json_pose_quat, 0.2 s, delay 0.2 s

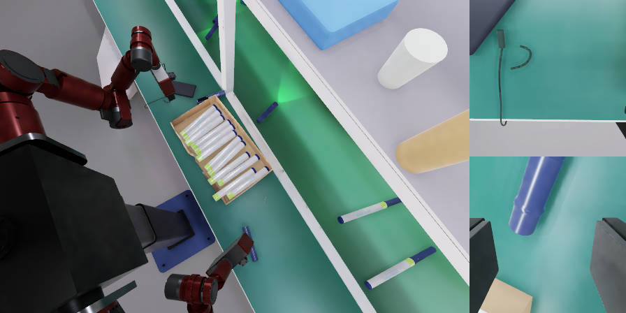R 339 -235 79, 40 14 -91, -88 -20 -42, 46. L 376 437 114, 0 -2 -100, 3 -100 2, 78. Camera 344 -169 940, 16 25 -96, 87 -49 2
{"right": {"position": [0.339, -0.235, 0.079], "rotation": [0.185, -0.767, 0.603, -0.116], "gripper": 0.046}, "left": {"position": [0.376, 0.437, 0.114], "rotation": [0.009, 1.000, 0.013, -0.002], "gripper": 0.078}}

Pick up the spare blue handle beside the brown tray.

{"right": {"position": [0.358, -0.234, 0.065], "rotation": [0.106, -0.723, 0.677, -0.082], "gripper": 0.042}}
